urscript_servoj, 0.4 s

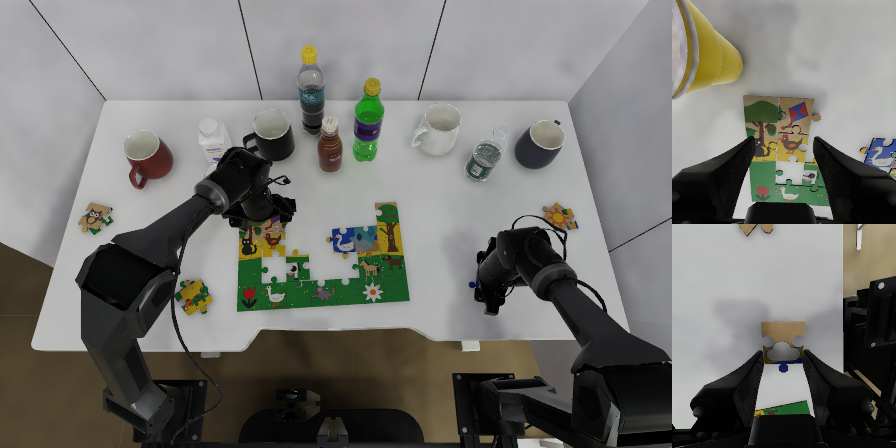R joints 3 81 -39 -4 53 108, 208 -308 47, 0 -5 -100, -98 21 -1, 49. L joints -27 113 -85 2 66 -34, 351 136 45, -1 1 -100, 10 -100 -1, 73. Camera 0 -8 850, 39 -1 -92, -1 -100 0
servoj([0.0492, 1.4076, -0.6874, -0.0685, 0.9240, 1.8936]) # right
rq_move(130) # right
servoj([-0.4749, 1.9782, -1.4835, 0.0408, 1.1452, -0.5865]) # left
rq_move(69) # left

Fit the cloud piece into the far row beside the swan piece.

servoj([0.2831, 1.5395, -0.8265, -0.0936, 0.9426, 1.7871]) # right
rq_move(145) # right
servoj([-0.4338, 1.8551, -1.2719, 0.0450, 1.0468, -0.6452]) # left
